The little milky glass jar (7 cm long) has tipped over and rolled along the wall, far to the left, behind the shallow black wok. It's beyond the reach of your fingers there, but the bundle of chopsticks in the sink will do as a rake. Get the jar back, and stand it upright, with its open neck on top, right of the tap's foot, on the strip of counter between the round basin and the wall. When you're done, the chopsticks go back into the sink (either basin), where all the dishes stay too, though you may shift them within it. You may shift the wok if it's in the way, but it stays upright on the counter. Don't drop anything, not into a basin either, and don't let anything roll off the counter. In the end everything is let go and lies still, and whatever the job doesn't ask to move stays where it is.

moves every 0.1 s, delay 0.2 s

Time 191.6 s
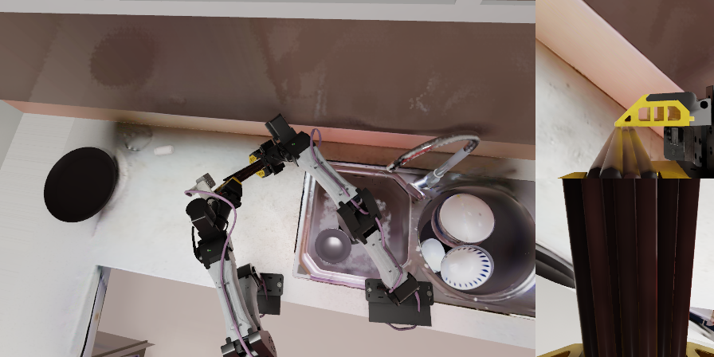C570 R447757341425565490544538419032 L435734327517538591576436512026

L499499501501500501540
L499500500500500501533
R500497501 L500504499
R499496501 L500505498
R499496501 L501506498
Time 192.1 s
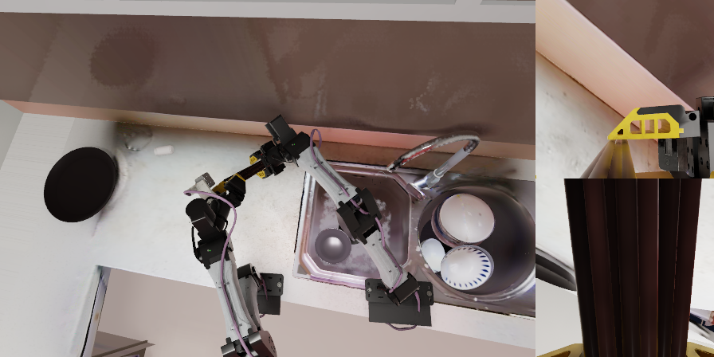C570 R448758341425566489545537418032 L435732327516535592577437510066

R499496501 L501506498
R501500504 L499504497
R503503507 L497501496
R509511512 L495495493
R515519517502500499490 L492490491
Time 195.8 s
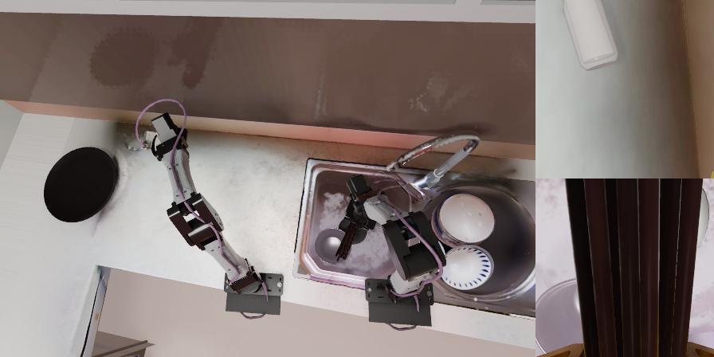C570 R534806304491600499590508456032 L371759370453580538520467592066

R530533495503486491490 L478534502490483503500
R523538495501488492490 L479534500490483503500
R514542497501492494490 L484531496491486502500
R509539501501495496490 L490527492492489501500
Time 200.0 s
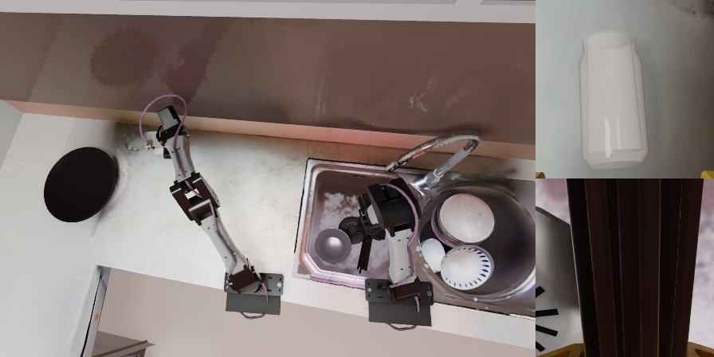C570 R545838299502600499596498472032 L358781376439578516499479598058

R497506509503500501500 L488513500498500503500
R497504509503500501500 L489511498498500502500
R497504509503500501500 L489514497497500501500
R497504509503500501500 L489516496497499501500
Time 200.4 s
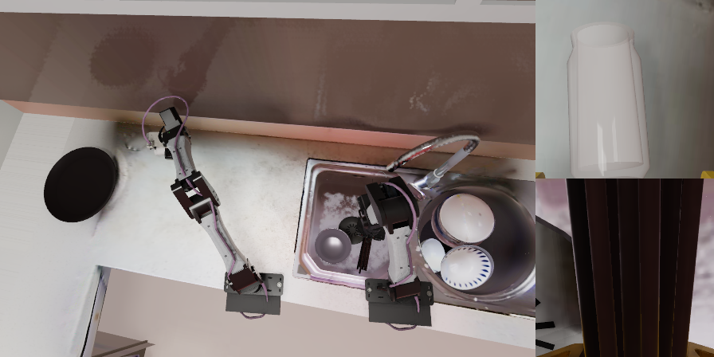C570 R545840299502600499596498472032 L357783378438577517500479598058

R497506508 L489518497497499501500
R497505508 L491518496496500500500
R497505508 L491515496497500500500
R497503507 L492512496497500501494
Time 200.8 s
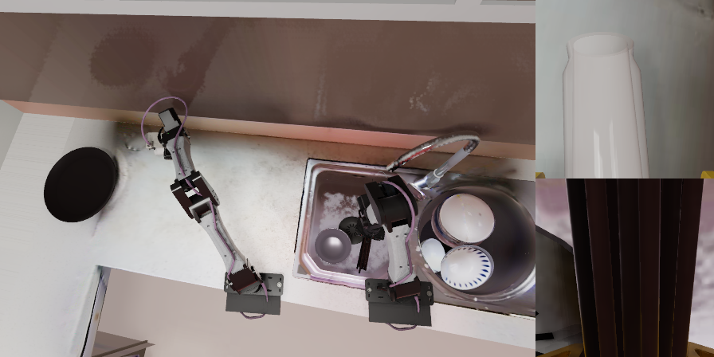C570 R545841299502600500596498472032 L355785378438577516500479598058

R497502506 L493510496497500501494
R498501505 L494511496497500500500
R498501505 L495511496497500500500
R498501505 L495511495497500500500
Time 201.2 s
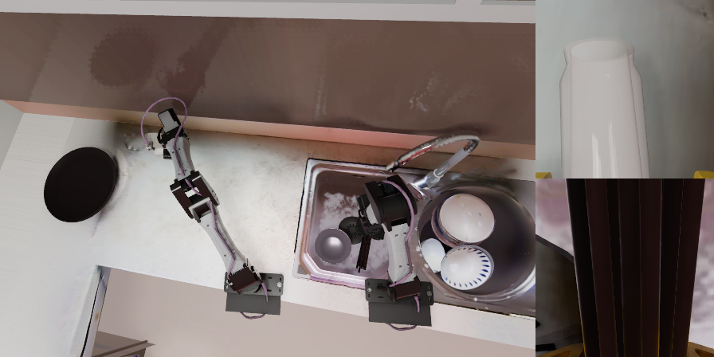C570 R545842300502600500596499472032 L354785378438576517500479598053

R498501504 L495512495497500500500
R498500503501500500525 L496511495497499500494
R499500502501500500525 L497508496497499500494
R499500502501500500515 L499503498498500500488
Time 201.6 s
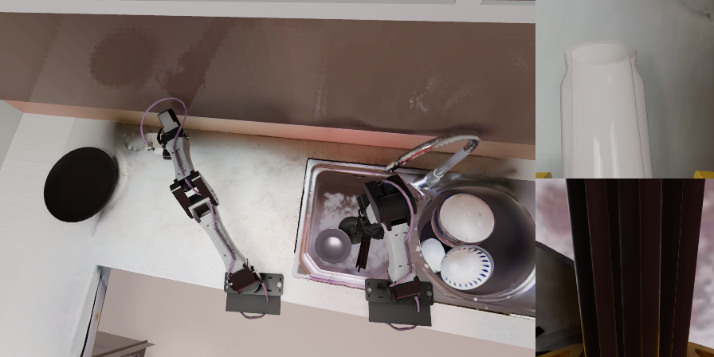C570 R545842301501600501596499472040 L353787378438577516500480598050

L501498500499500500488
L501497499500500500488
L501497499500500500488
L501497500500500500488
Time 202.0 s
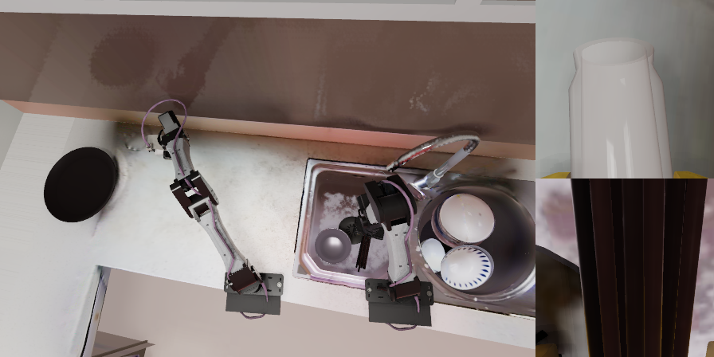C570 R545842301501600502596499472055 L353789377438577514500482598037

L501497500500500500494
L501497500500500500494
L501497500500500500494
L501497500500500500504
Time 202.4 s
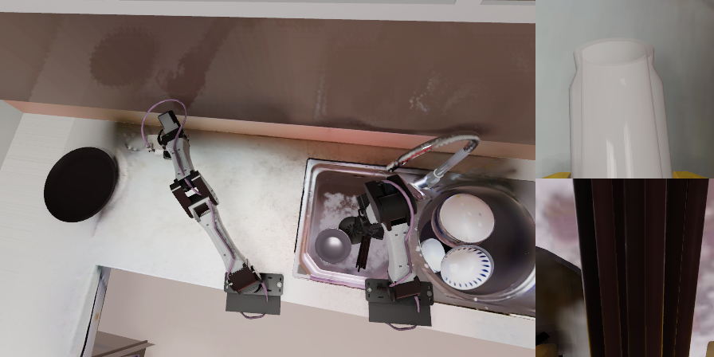C570 R545842301501600502596499472055 L353789377438577514500482598037

L501497500
L501497500
L500497500
L501498501
L500498501
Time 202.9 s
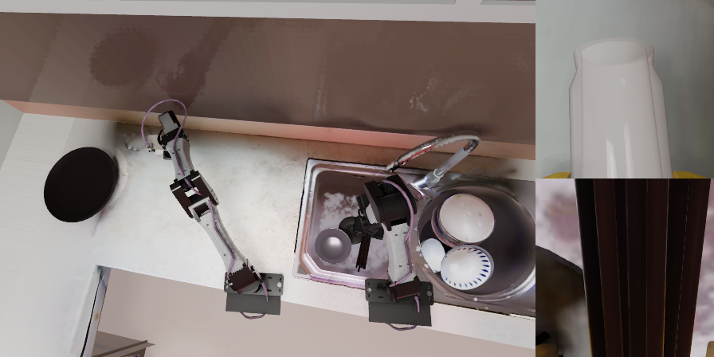C570 R545842301501600502596499472055 L353789377438577514500483598037

L500498501
L500498501
L500498501
L500498501
L500498501
L500498501
L500498501
L500498501
L500498501
L500498501
L500498501
L500498501
L500498501
L500498501
L500498501
hold
L500498501
hold
R500495499 L503493500
R501491499 L507487499
R500479500 L516474497
R500468502 L524461496501501500500
R499458505 L531460494500505497500
R499456503 L534465493499509494500
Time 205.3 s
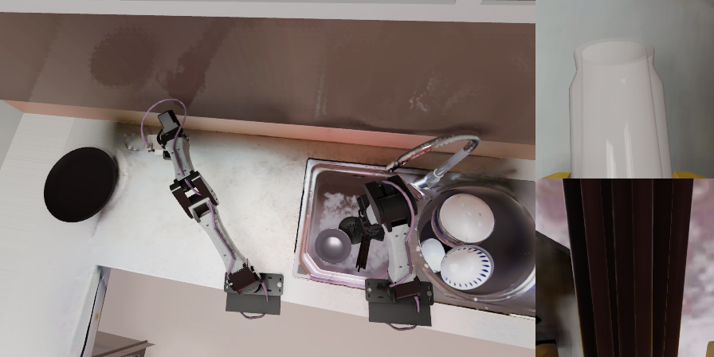C570 R545839301502600502596499472055 L355784376438578513500483599037

R501457497 L535482488497514490500
R503458492496500499500 L535497485494518486500
R503458490496500499500 L538505484493522484500
R503458490496500499500 L539506486494524484500
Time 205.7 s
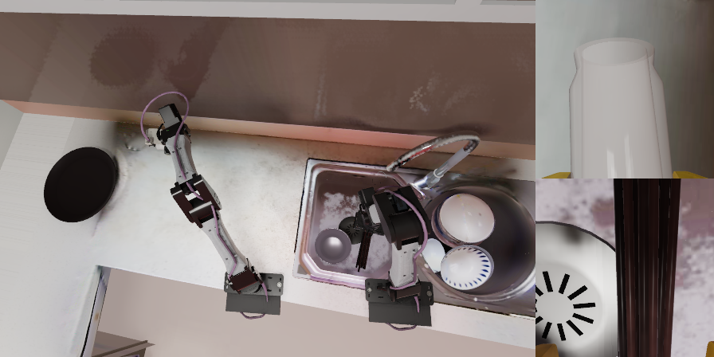C570 R544825304501600506596501472055 L366772373445581520509483598037

R503457492496500499500 L541504485496526484500
R502456493496500499500 L541500486497527484500
R502455495497500500500 L542498487499527485500
R502455495 L542499487499527485500
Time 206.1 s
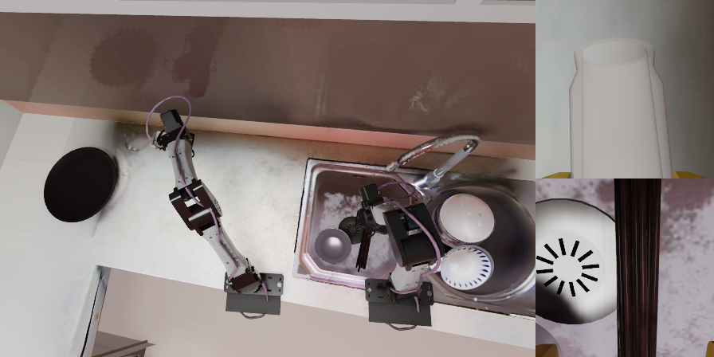C570 R544813303501600504596500472055 L377773368464590525529485595037

R502455494 L544502485499527485500
R502455494497500500500 L545503486499528485500
R501458494 L546504485500528486500
R499460493499501501500 L548504485500528486500
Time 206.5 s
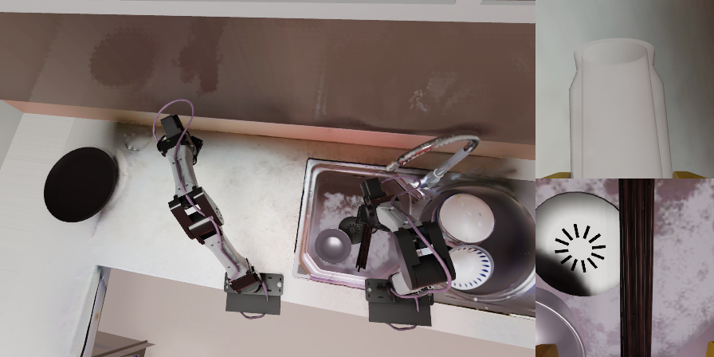C570 R544800303501600505596500472055 L389771364483594530549481585037

R495471490501503503500 L549503485501529486500
R490479489504504505500 L549503486502529486500
R485486489506506508500 L552503486502529485500
R482492488506507510500 L554504485503530485500
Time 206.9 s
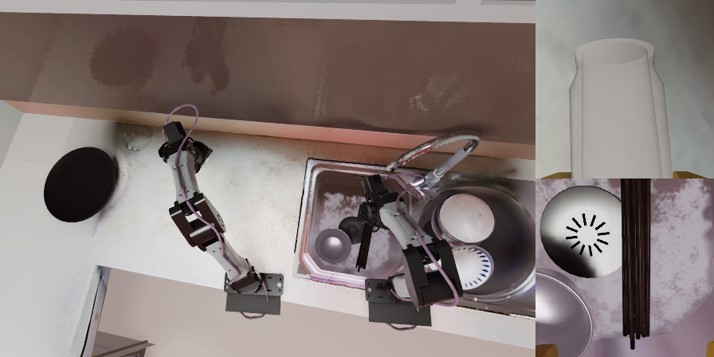C570 R543791303500600507596502471055 L400771359502595532565475571037

R481494490507508512500 L554504483503530485500
R478493495509508514500 L554503482504529485500
R478490498509508515500 L554502481504529484500
R477487501509508515500 L554502480505529484500
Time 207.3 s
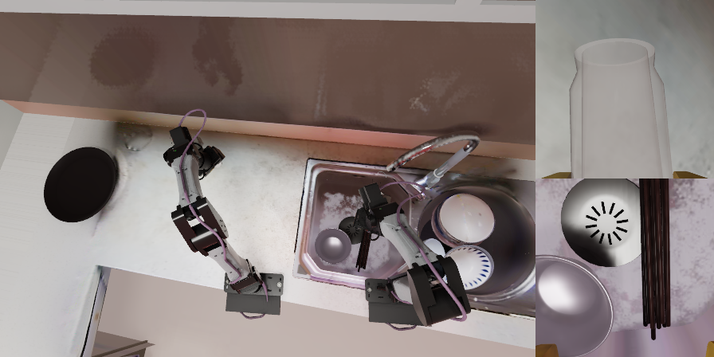C570 R539790298494599512593510465055 L414771354521593530578466552037

R478484503509509516505 L555502479505529483500
R478483503508509516505 L555502477505528482500
R479480504507509516500 L555501477506527482500
R479478505506508516500 L555500476506527482500
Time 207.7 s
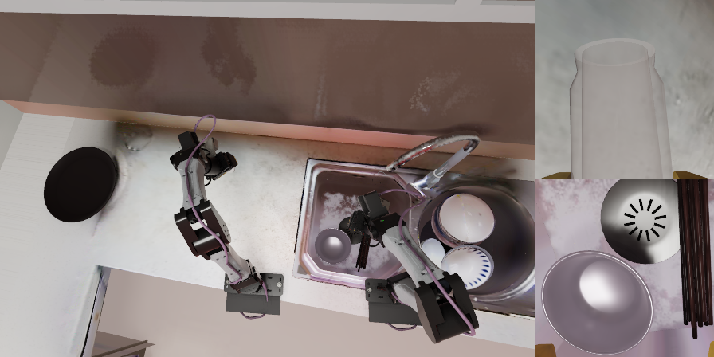C570 R534788297485597521589523459060 L427771349539589526584455529037

R480476505506508516500 L555499475507527481500
R481474505505508517500 L555498474507526481500
R481472506505508517500 L554497473507525480500
R481472507505507517500 L554496472507525480500
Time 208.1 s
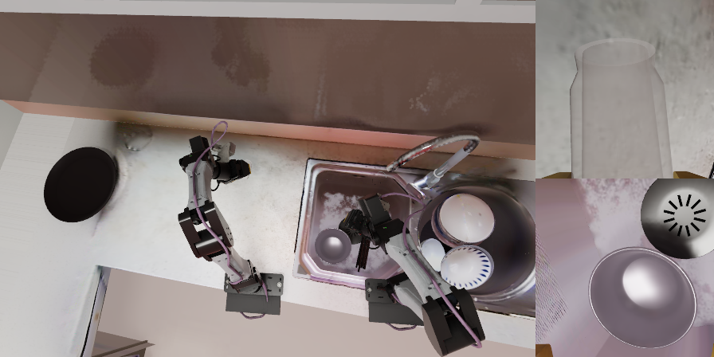C570 R530782298475593528581535454060 L441772343554582518583444505037

R480470508506507517500 L553495472507524479500
R479468510507507517500 L553495471507524479500
R478468510508507517505 L553495470507523478500
R477468511508507518505 L552494470507523478500
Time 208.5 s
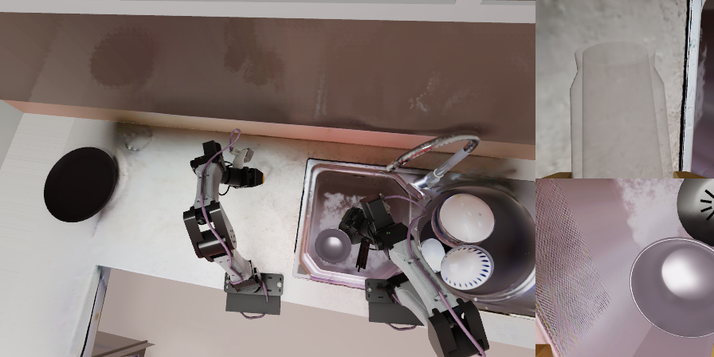C570 R526777298467589533572546448060 L454772335567574507574435482037

R476469512508506518500 L552492469507522478500
R476470511508506518500 L551492469507522477500
R475472511508506518500 L550492468506521477500
R475473510508506519500 L549492468505520477500
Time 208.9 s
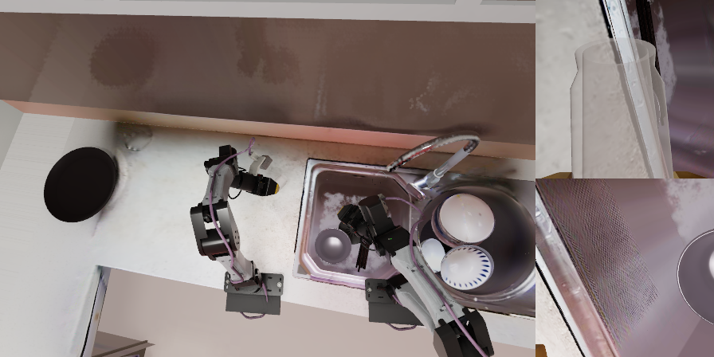C570 R521772300459582540562557446064 L468772327576564494557429459037

R475475510507506518500 L546493468504519477500
R477476510506506517500 L542494470502517478500
R480477510506505515500 L533495474499513480500
R484479510506504513500 L528497476497510482500
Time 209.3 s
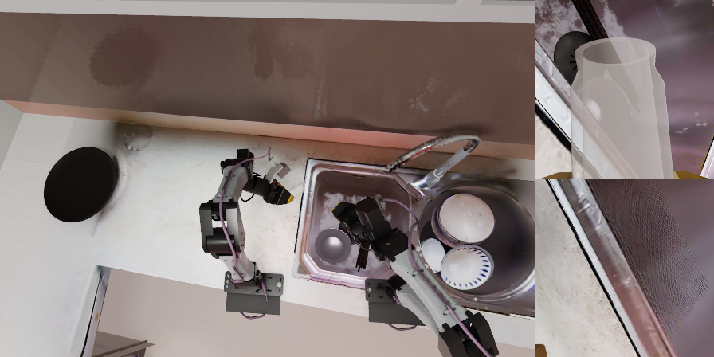C570 R515768302452575545551566445064 L481770320582555481535428441037

R486481509506503511500 L524498477495507484500
R487482509506503510500 L522498478494506485500
R488483508506502509500 L519498480493505486500
R490485507506502508500 L516499483493503488500
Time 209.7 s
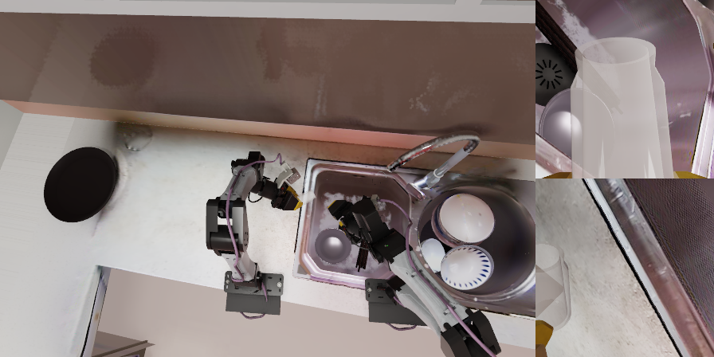C570 R511765303447570548543571444064 L487769315583549474521428433037

R492486507505502507500 L514499484492502489500
R493487507505502506500 L513498485491501489500
R493486507505501506500 L513498485491501489500
R493487507505501505500 L513499484491502489500
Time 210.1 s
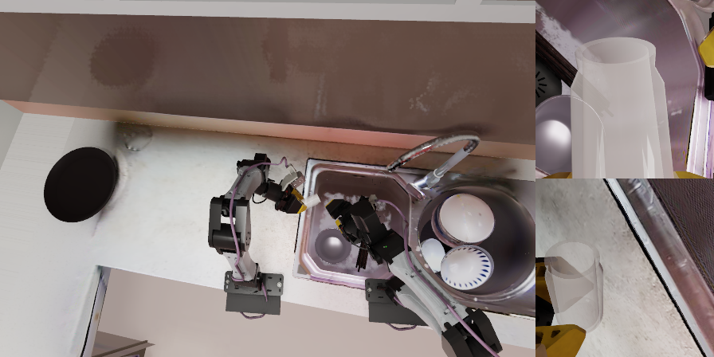C570 R509764304445567550538573444064 L490769313584546470513429430037

R494487506505501505500 L512499485490501490500
R495488506505501504500 L510499486490500491500
R496488506505500504500 L507499488489498492500
R496488506505500504500 L506499489489498493500
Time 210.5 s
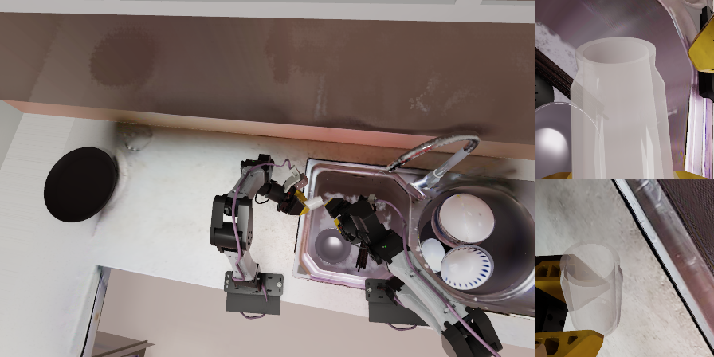C570 R508763304444566550536574443064 L492769311584544467508430429037

R496489505505500503500 L506499489489497493500
R496489505505500503500 L506499489489497493500
R497490504505500503500 L505498491490498494500
R498492503504500502500 L504497496493498495500
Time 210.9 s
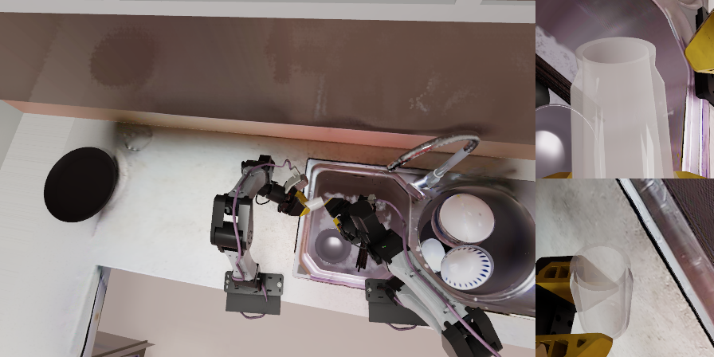C570 R507763305444565551536575444064 L492770310585541466507427432037

R499494502503500502500 L503496499497499497500
R500497500 L502496500
L501498500
hold
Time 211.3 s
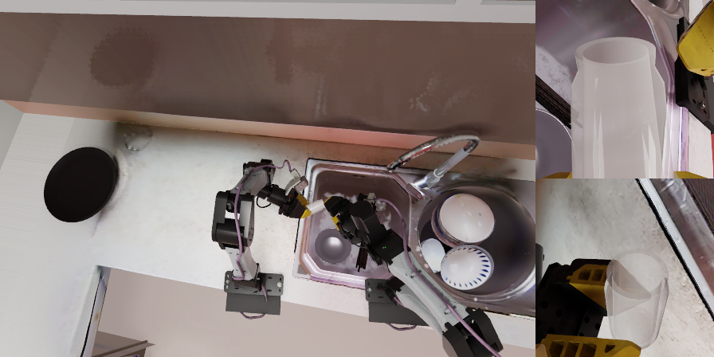C570 R507760306443562554534578447064 L493769308587535465506423437037

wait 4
R498503502
R496505504
R490511509
R487515512
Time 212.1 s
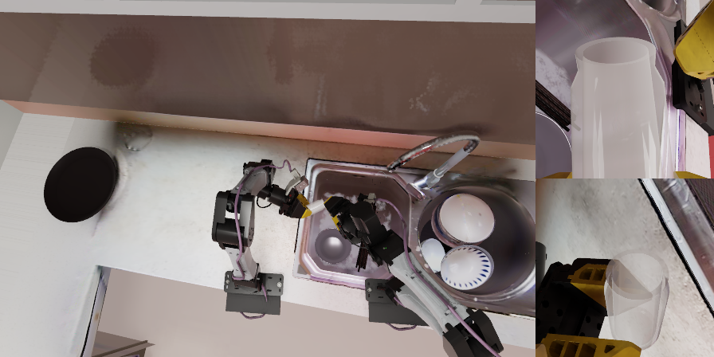C570 R506761306442562554534578447064 L493769308587535465505423437037

R488512510
R490508511
R490504511
R490506511
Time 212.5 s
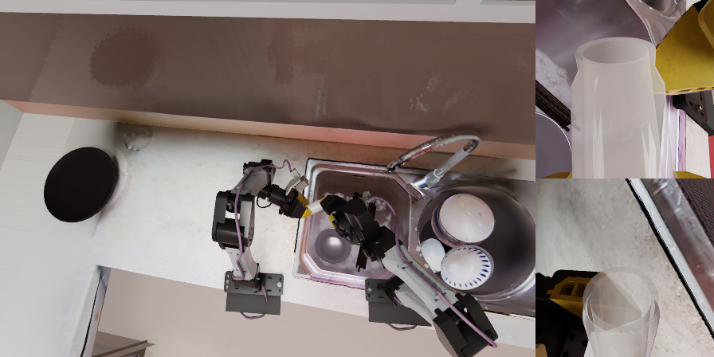C570 R504765308443563552535577446064 L493769308587535465505423437037

R492505508
R493504507
R494504507
R493506507
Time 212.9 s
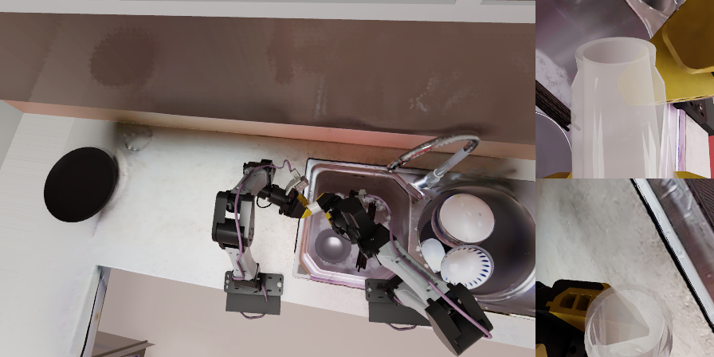C570 R501767310442562553535577447064 L493769308587535465505423437037

R495505506
R495504505
R495503505
R496502504499500500494
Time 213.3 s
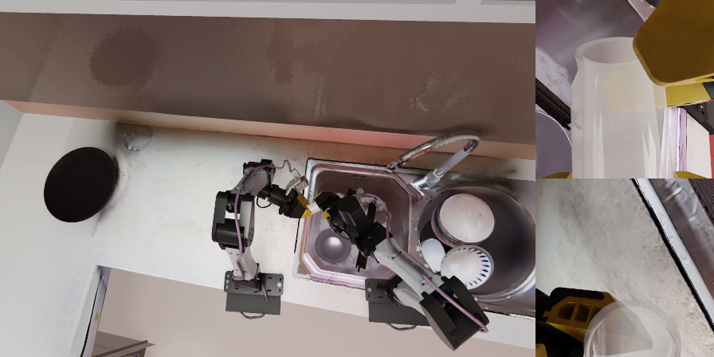C570 R500769312442562553534578447064 L493769308587535465505423436037

R497502503499500500494
R498500503499500500488
R498499503499501500491
R498499503
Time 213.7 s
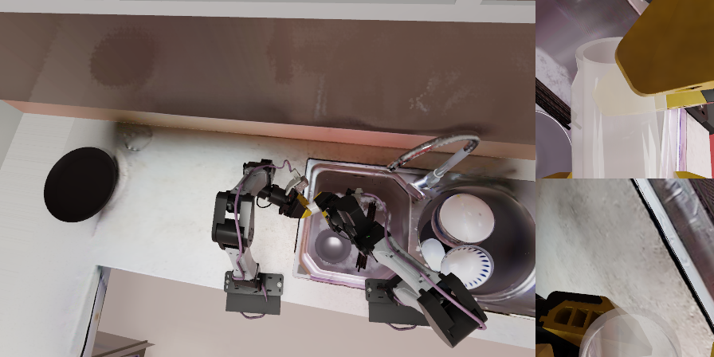C570 R499770312443562553535577447055 L493769308587535465506423436037

R498499503
R498499503
R498498503
R499498502501500500494
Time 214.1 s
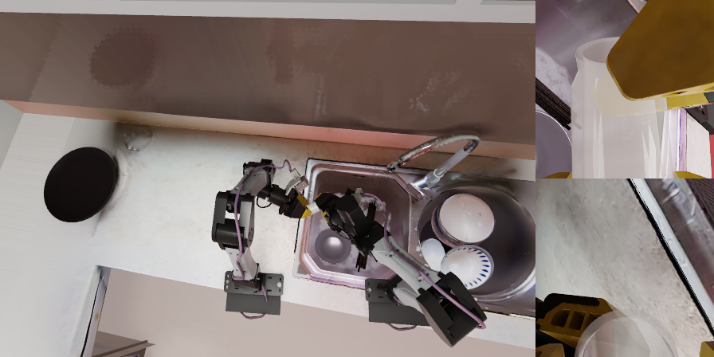C570 R499770312443563553534577446051 L493769308587535465506423436037

R500499501500500500494
R500499500500500500488
R500499500500500500488
R500500500500500500488
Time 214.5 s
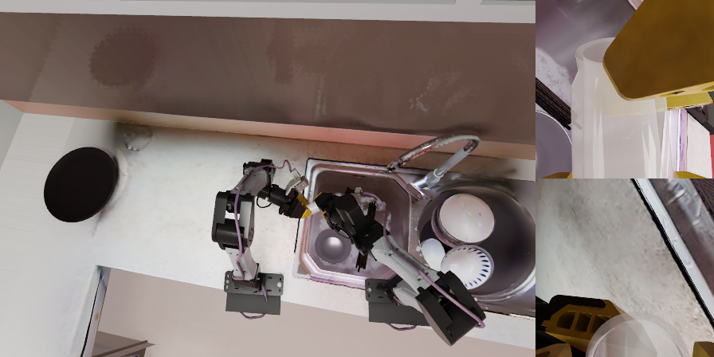C570 R499769313443562553534577446041 L493769308587536465506423436037

R500499501501500501488
R500499501501500500494
R500499500501500500494
R500499500501500501494
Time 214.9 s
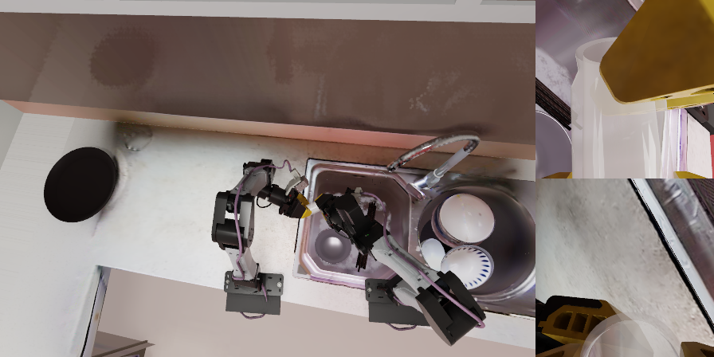C570 R499770312443563553534577446036 L493769308587536465506423436037

R500499501501500501504
R500499501
hold
L500500500500500500530
L500500500500500500530
L500500500500500499518
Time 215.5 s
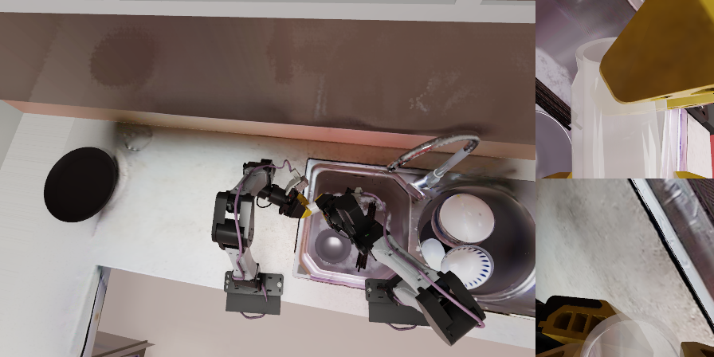C570 R499770313443563553534577446036 L493769308587536465506423436048

hold
hold
R500501498
R503500500 L496498502
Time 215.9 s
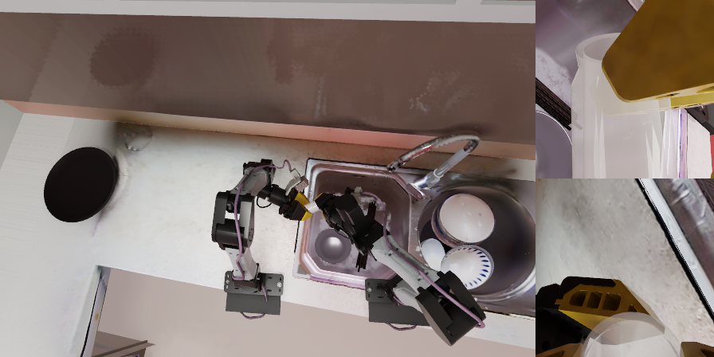C570 R499769313443562553534577446036 L493769308587536465506423436065

R506499502 L493497503
R514497504 L485494505
R521495506500499499500 L478493506
R528491503503499498500 L478495504496500501500
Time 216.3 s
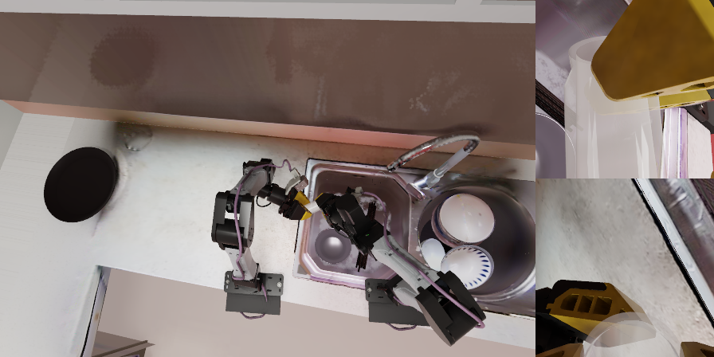C570 R501769314443562554533577446036 L492767309587535465504425434065

R531488499505498497500 L481499499495501502500
R534486494507497495500 L488503494495502502500
R536486491509498494500 L493505494495502502500
R537488490509499492500 L495507495495502502500
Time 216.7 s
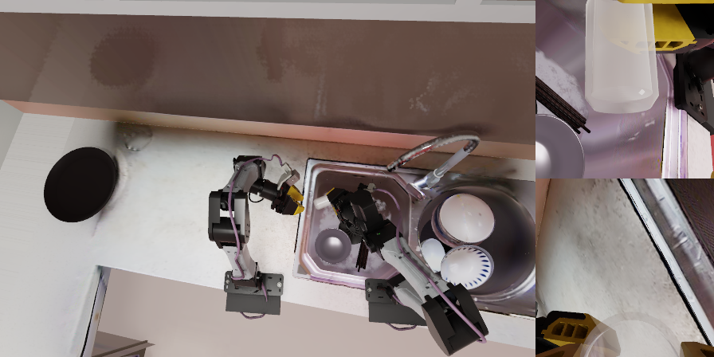C570 R511764317447559561532581450036 L487764312588534468505426433065

R538490489509499491500 L496507496495502503500
R538491491508500490500 L496507496495502503500
R538492491507501490500 L496507497496501502500
R537493491506501490500 L497506497496501502500
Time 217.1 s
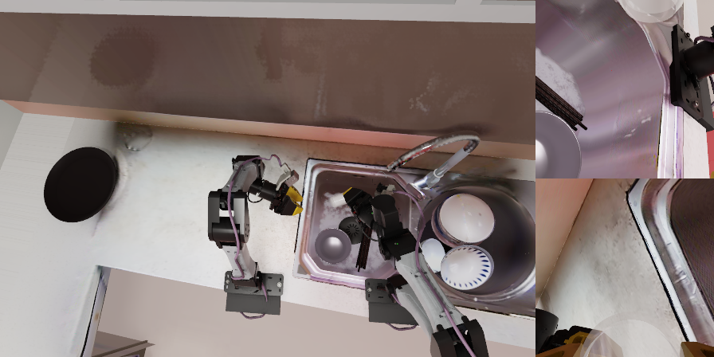C570 R527757316455553572536584460036 L487764312588535466504425434065

R537492492506501489500 L497504498
R536491493505502489500 L498502499
R535489494505502489500
R534484495505502490500
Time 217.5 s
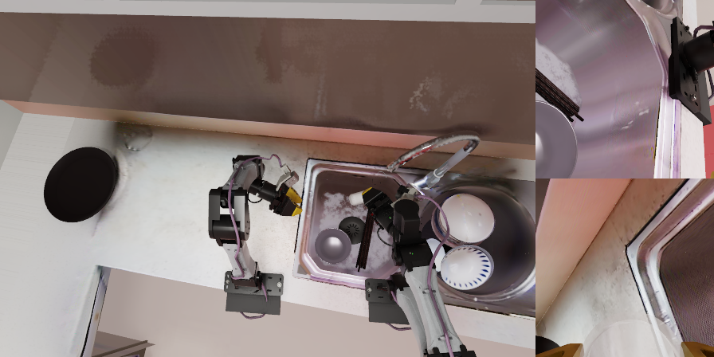C570 R539754315466551579541584463036 L486766311587535465505423436065

R533478496506502490500
R532474497506501490500
R532474497506501489500
R532476497505501489500
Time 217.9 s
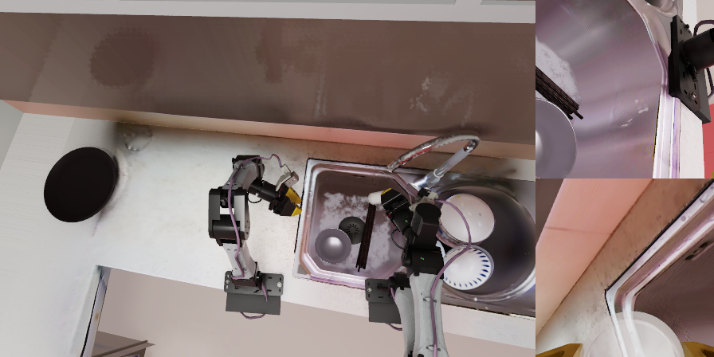C570 R553750314479551583546581463036 L486766311587535464505423437065

R531478497505501489500
R531479497504500489500
R532478497504500489500
R532480499503499489500
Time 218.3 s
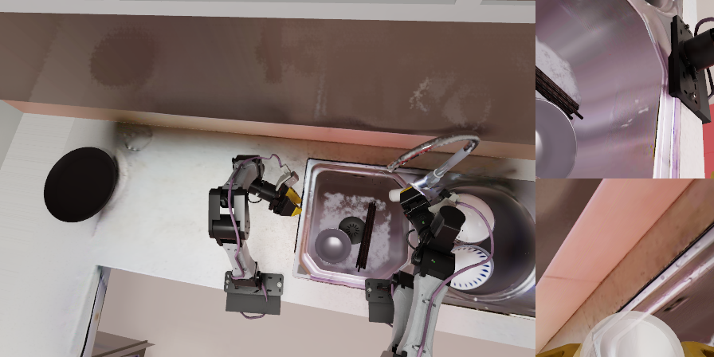C570 R567744313492548587552577462036 L486766311587535464505423437065

R532482500503499490500
R532484501503498489500
R533485501503497489500
R533485502503496488500
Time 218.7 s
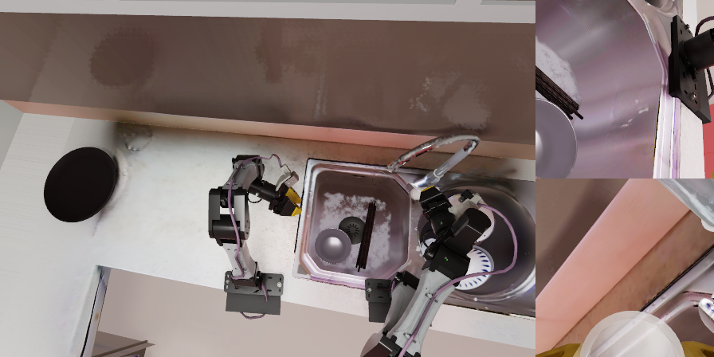C570 R581741312504548587557571458036 L486766311587535464505423437065

R534486503503495488500
R534488505504495487500
R535488506504494486500
R536490508505493486500
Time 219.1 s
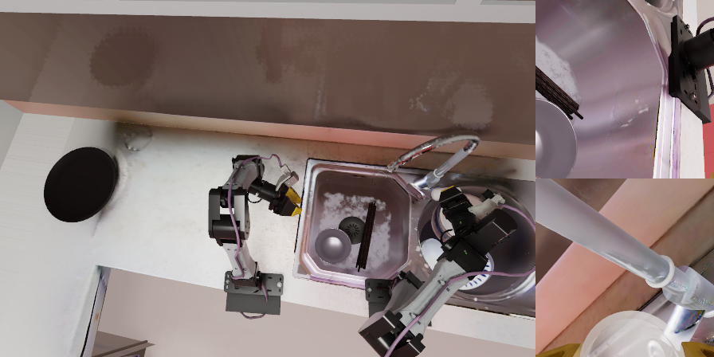C570 R595742311510551586561565454036 L486766311587535464505423437065

R537491510504493485500
R536495511504492485500
R535497513504492484500
R535499515504491483500
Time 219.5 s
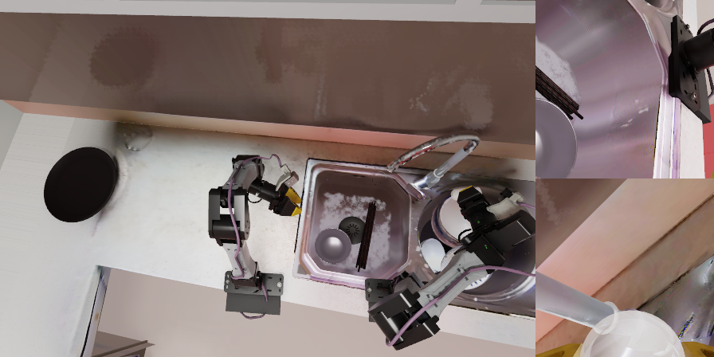C570 R608745312515551585568557454036 L486766311587535464505423437065

R535501518503491483500
R533502521502491482500
R532503524502491482500
R530505526501491482500
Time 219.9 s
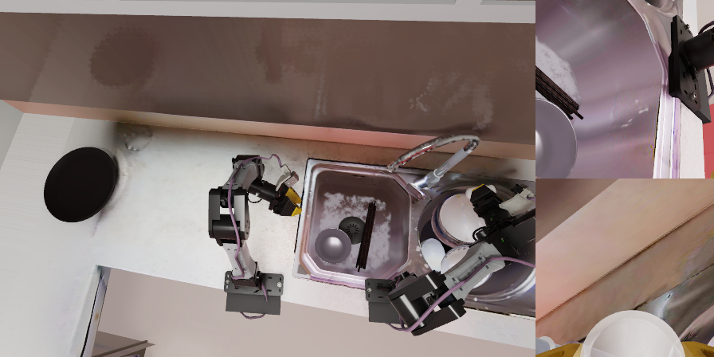C570 R619751316516551585577547457036 L486766311587535464505423437065

R529507529501491481500
R527509533500492481500
R522509537500492481500
R519508540499493481500
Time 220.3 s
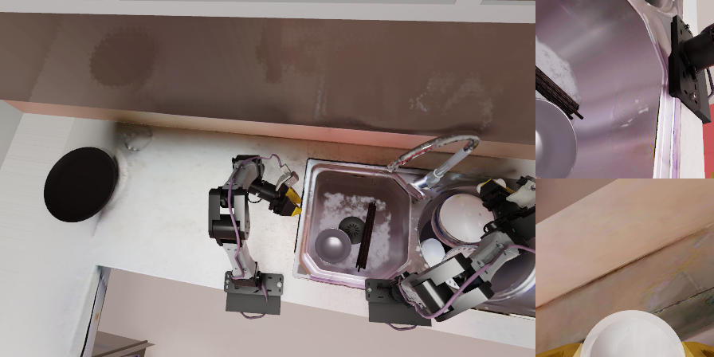C570 R628757322518551584585535461036 L486766311587535464505423437065

R518508541499493481500
R516507542500494481500
R514508542500495482500
R511510541500495483500
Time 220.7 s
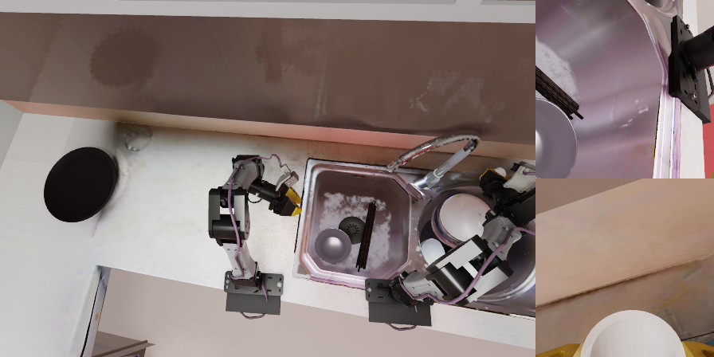C570 R633764334519551584592520467036 L486766311587535464505423437065

R509510540500496484500
R508514532501497487500
R507517523501498490500
R507512515502499493500
